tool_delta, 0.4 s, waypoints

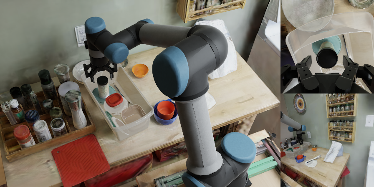R -163 1075 950, 1 100 -1, 97 0 26, 68. Camera 1201, 0 78 63, 100 0 0

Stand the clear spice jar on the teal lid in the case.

R501500459500501500517
